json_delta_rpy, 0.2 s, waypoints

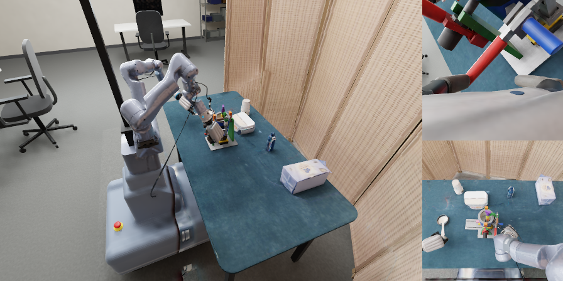R 351 -56 131, -5 71 -70, 64 -51 -57, 56, tips -12 100 121, -24 146 135, -28 82 82, -48 88 81, -64 89 70. L 334 324 76, 54 10 -84, 19 -98 1, 31, tips -17 105 109, -2 132 135, 8 89 66, 27 85 67, 45 85 61. Camera 66 -923 873, 24 73 -65, 95 -32 -1

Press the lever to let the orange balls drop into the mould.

{"right": {"position": {"x": 0.9, "y": -0.2, "z": -6.9}, "rotation": {"roll": 0.1, "pitch": 0.0, "yaw": 0.1}, "grip": 0.61, "thumb": {"thumb_x": 0.1, "thumb_y": 0.6, "thumb_z": -0.6}, "index": {"index_x": 0.0, "index_y": -0.8, "index_z": 0.0}}, "left": {"position": {"x": -2.4, "y": 0.0, "z": 4.3}, "rotation": {"roll": 0.3, "pitch": 0.1, "yaw": 0.0}, "grip": 0.38, "thumb": {"thumb_x": 0.0, "thumb_y": 0.2, "thumb_z": -0.3}, "index": {"index_x": 0.0, "index_y": -0.3, "index_z": -0.1}, "ring": {"ring_x": 0.0, "ring_y": 0.0, "ring_z": 0.1}}}
